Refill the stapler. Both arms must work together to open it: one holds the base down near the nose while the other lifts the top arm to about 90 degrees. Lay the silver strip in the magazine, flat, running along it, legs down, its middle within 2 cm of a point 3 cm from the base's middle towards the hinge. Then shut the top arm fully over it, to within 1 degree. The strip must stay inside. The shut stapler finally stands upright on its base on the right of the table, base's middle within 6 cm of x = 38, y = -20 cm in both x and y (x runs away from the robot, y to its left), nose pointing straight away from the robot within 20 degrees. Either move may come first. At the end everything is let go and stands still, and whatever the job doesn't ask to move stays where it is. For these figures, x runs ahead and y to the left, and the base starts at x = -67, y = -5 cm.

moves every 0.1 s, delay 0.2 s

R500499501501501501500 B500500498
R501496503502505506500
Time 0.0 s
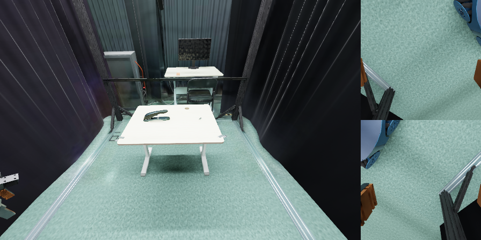C534 R622592268499600499577502564068 L375598288502600500576498435068 E500536

R502492507504510512500
R504487510507515518500
R507482512510519523500
R512477514512522529500
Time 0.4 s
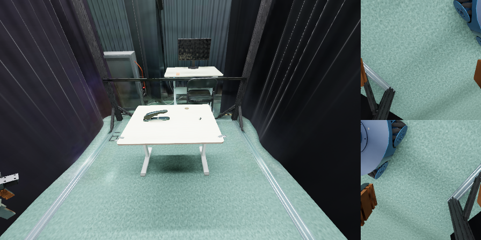C534 R623591269490599502581507558068 L375598288502600500576498435068 E500536

R519472514514524534500
R527470512516526538500
R536470508518527542500
R546474501520526545500
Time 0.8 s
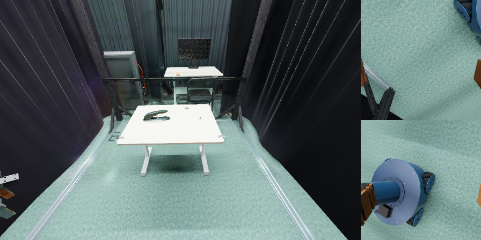C534 R628581275455585527587535534068 L374598288502600500576498435068 E500536

R555482493522526548500
R561494485522526551500
R564509478523525552500
R560527473523523551500
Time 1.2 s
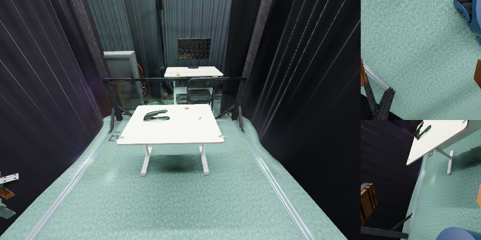C534 R647569277433531568558578521068 L374598288502600500576498435068 E500536

R554545471522521552500
R543562472521519552500
R529574477520516549500
R514583482518514546500
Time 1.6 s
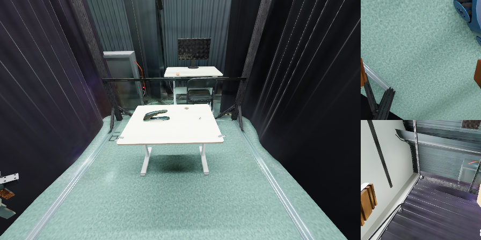C534 R675582265473456585492589544068 L374598288502600500576498435068 E500536

R499585489516512543500
R488579496514509538500
R480571501511507532500
R477557504509506526500
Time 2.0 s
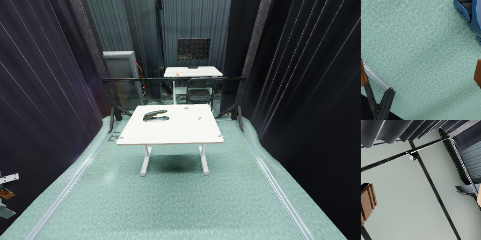C534 R680616258528435571453555569068 L374598288502600500576498435068 E500536

R479542504506504519500
R486524503503501511500
R494509502501500504500
R497502501
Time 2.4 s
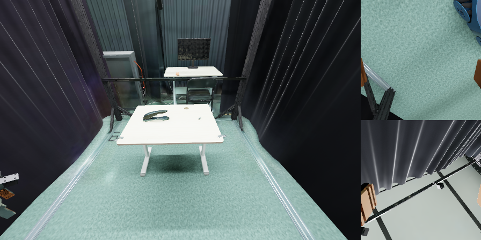C534 R673638259555442561444529578068 L374598288502600500576498435068 E500536

hold
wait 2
R498505501501501503500
R497519505504502510500
R492539511507504519500
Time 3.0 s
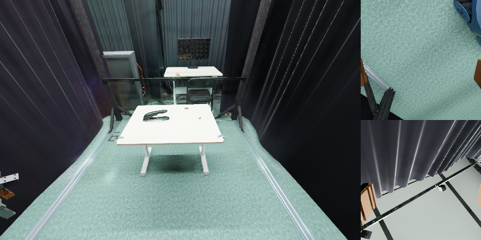C534 R672639259556443560444526578068 L375598288502600500576498435068 E500536

R483557519509506528500
R469571528510506535500
R450580539511505541500
R429580549512503544500
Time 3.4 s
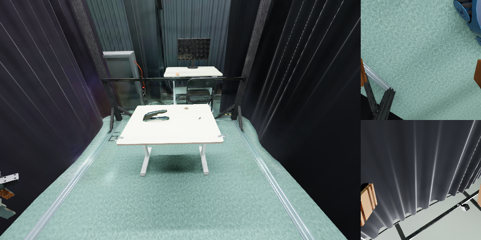C534 R669654263573455552444505583068 L375598288502600500576498435068 E500536

R405576560512501547500
R387563566511498547500
R375545565509495545500
R368526561508493543500
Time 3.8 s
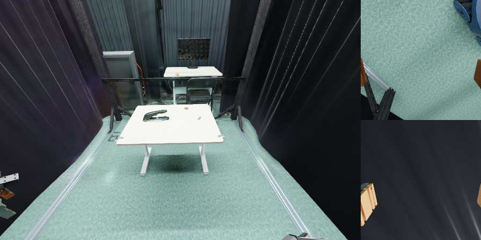C534 R634692286589510544465454582068 L375598288502600500576498435068 E500536

R378507552507493537500
R392496540505493530500
R417490527504494522500
R450491515502496513500
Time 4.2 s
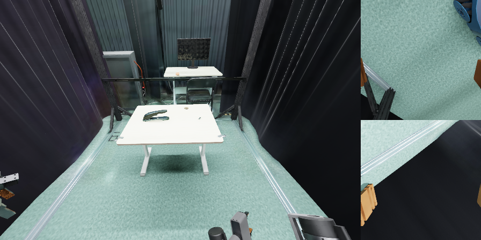C534 R580702310565553555493433574068 L375598288502600500576498435068 E500536

R481496505501498504500
R496499501
hold
hold
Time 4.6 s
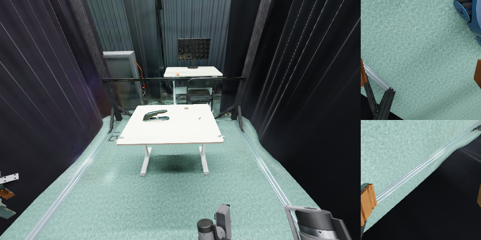C534 R562699316553561559501430571068 L375598288502600500576498435068 E500536

hold
R500500503500500501500
R503500513501501504500
R507499526502501507500
R512496537503501510500
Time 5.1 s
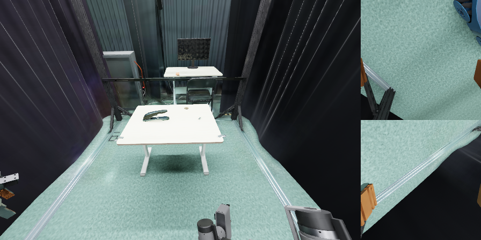C534 R562699316552562559502430571068 L375598288502600500576498435068 E500536

R514490546505501514500
R516482553506501516500
R516472557506501518500
R514461556507500520500
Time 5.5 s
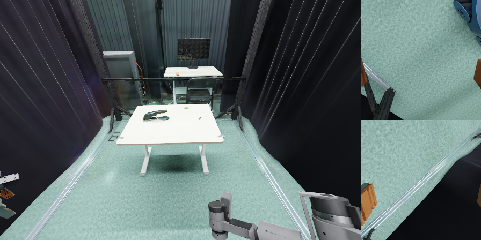C534 R566697333541567562516428567068 L375598288502600500576498435068 E500536

R514449555509500521500
R512438549509499522500
R509428542509498523500
R506421533509498523500
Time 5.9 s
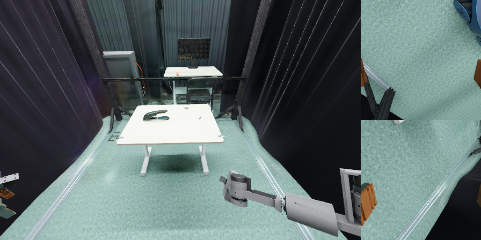C534 R570682354522569568536429561068 L375598288502600500576498435068 E500536

R503417523509498522500
R500418514509497520500
R498423506509497518500
R496431499508497516500
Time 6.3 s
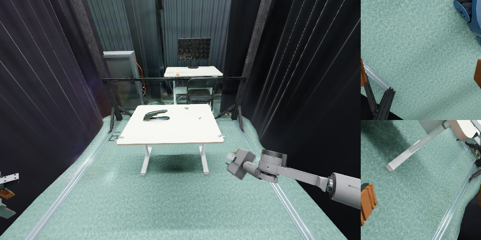C534 R570645368493562578559439553068 L375598288502600500576498435068 E500536

R496443495506497513500
R498458495505498510500
R499476497503499506500
R500491499
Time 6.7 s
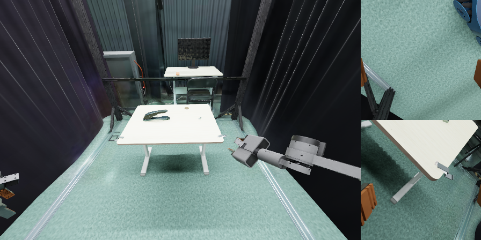C534 R568618368477550583569448550068 L375598288502600500576498435068 E500536

R500498500
hold
hold
hold
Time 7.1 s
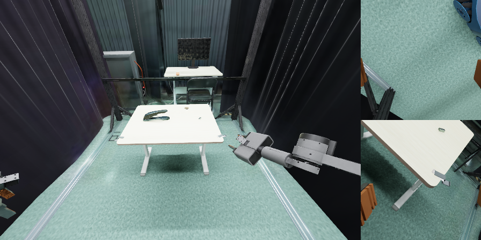C534 R568614367475548584571450550068 L375598288502600500576498435068 E500536

L499500501
L498501506502499500500
L497503513505498500500
L494504520507497500500
L491505525509496500500
L488505530511496501500
L483504536513496502500
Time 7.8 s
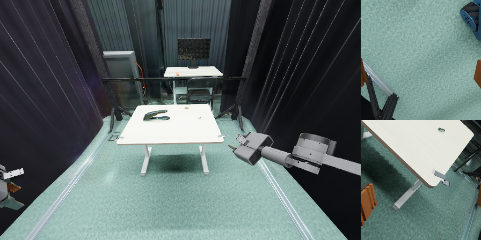C534 R568614367475548584571450550068 L373599295502600508578504438068 E500536

L478503539514496503500
L474501541515496504500
L469498543517497506500
L464494544518498508500
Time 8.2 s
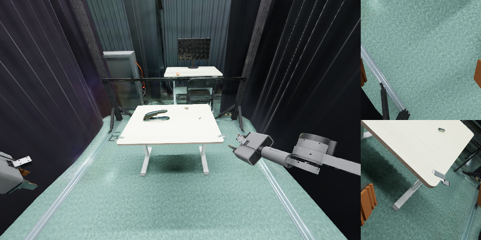C534 R568614367475548584571450550068 L365601311497596528581518445068 E500536

L461490543518498509500
L457486541519499512500
L456481538519501514500
L458477534518503516500
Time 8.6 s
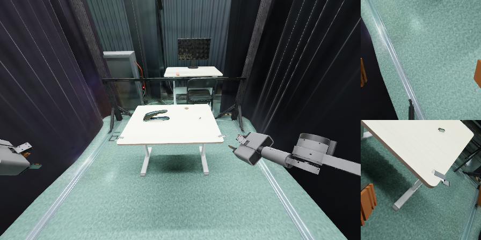C534 R568614367475548584571450550068 L349597330485584553579543456068 E500536

L460474531517505519500
L465472526516507521500
L471470523515508522500
L478470519512510523500
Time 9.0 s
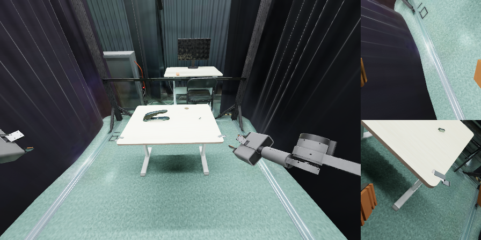C534 R568614367475548584571450550068 L332587345470560574561572467068 E500536

L487472516510512525500
L497476512509514525500
L506483509506515525500
L513489506504516526500
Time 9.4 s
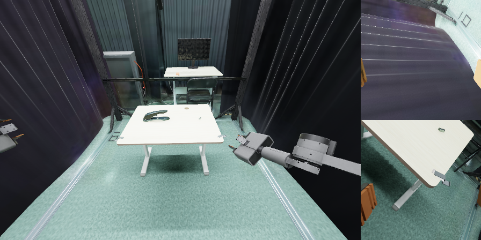C534 R568614367475548584571450550068 L324575353466536587532591474068 E500536

L520497503502518525500
L525505500499519524500
L529513496497519523500
L530520492496519521500
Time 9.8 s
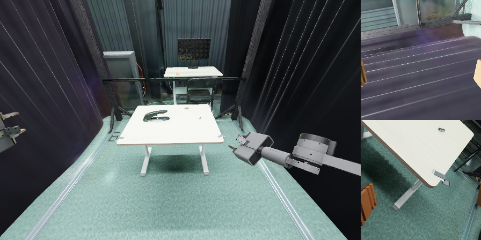C534 R568614367475548584571450550068 L332570356482519597484596479068 E500536

L530526489495518520500
L529531486494518518500
L527533483493517516500
L523535480492515515500
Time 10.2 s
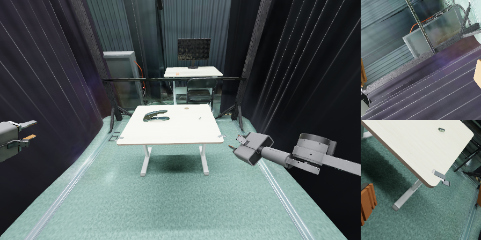C534 R568614367475548584571450550068 L345579352504522597449584483068 E500536

L520534480492514513500
L516531480492513510500
L512527482493511509500
L509522485495508507500
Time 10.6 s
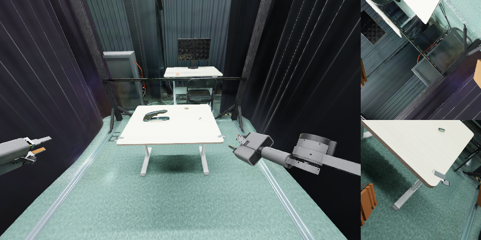C534 R568614367475548584571450550068 L355593344520535591430570488068 E500536

L506516488496505505500
L504509493498503502500
L501503497
hold
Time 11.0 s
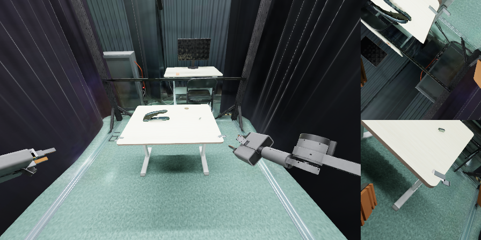C534 R568614367475548584571450550068 L358601338526544586423563491068 E500536

hold
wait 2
L503501501499501500500
L514503503499504499500
L528505505498508499500
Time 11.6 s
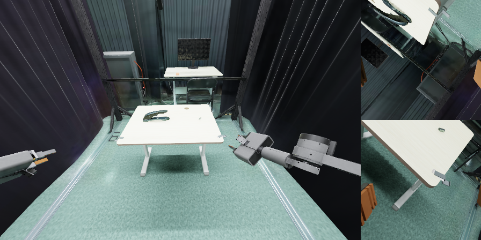C534 R568614367475548584571450550068 L359602338526544586423563491068 E500536

L544508507497513498500
L556510507496516498500
L566513504494519497500
L573516499493522498500
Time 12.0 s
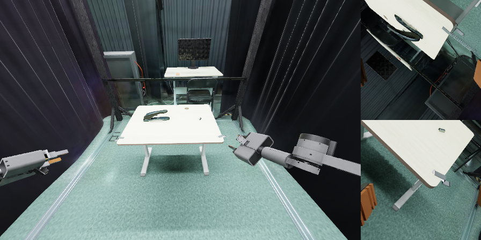C534 R568614367475548584571450550068 L373605340540547579424565500068 E500536

L577518494491522500500
L579520488489524503500
L576522482489525505500
L571524477488524508500
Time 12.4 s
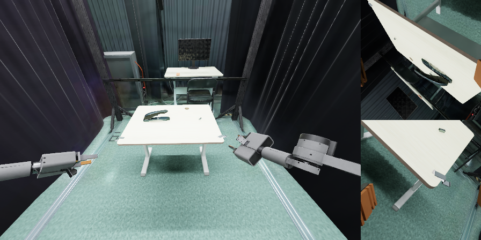C534 R568614367475548584571450550068 L404612338562554556428568515068 E500536

L564525474488522511500
L556525473489521514500
L546524473489520517500
L536522476491517519500
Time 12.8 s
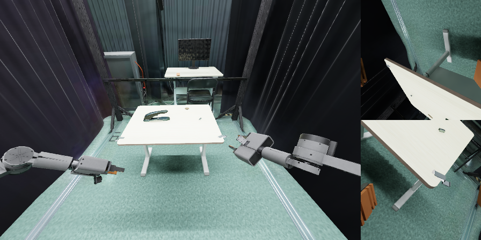C534 R568614367475548584571450550068 L433623328568570522427562527068 E500536

L529519480494514521500
L522516484496512522500
L515512489498509521500
L511507493500506521500
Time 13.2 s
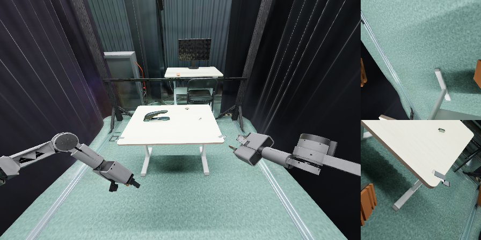C534 R568614367475548584571450550068 L447633319546589497418544537068 E500536

L509503496502505520500
L507500499504504518500
L505498501504502515500
L504497501504501512500
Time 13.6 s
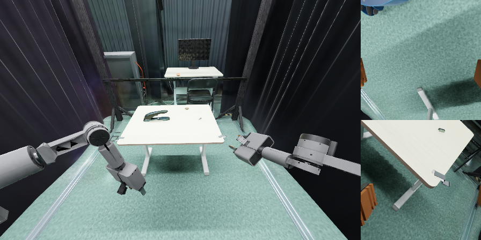C534 R568614367475548584571450550068 L451636316517598494412518545068 E500536

L503496501503501509500
L502497501502501505500
hold
hold
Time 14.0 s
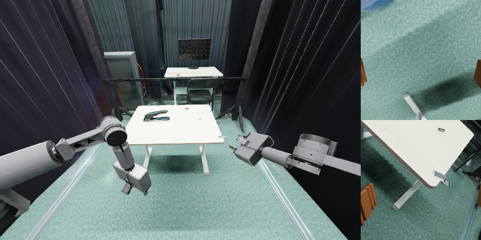C534 R568614367475548584571450550068 L453635316501600499412501547068 E500536

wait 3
B504498500
B509496499
B514494499
B516493499
B517492499
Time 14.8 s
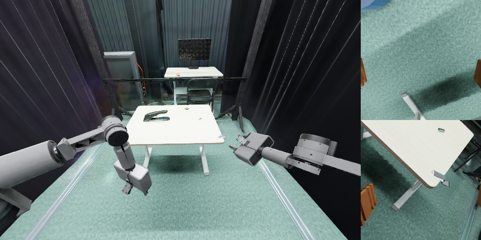C534 R569614368475548584571450550068 L453634317500600499412500547068 E500536

B517492498
B517492498
B517492498
B517492499
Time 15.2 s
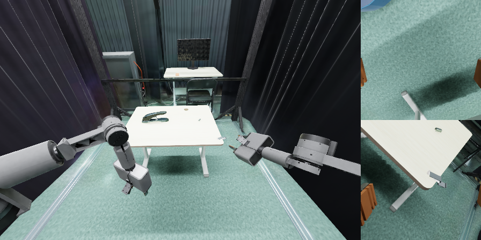C535 R569614368475548584571450549068 L453634318500600499412500547068 E500536

B517492499
B517492498
B517492498
B517492498
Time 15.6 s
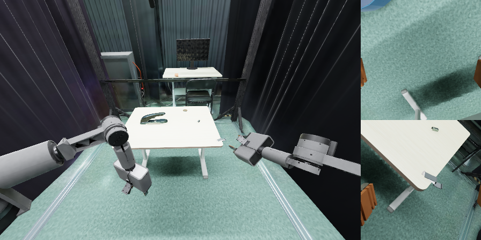C535 R569618361475548584571450549068 L453638311500600499412500547068 E500536

B517492498
B518492498
B518492498
B518492499
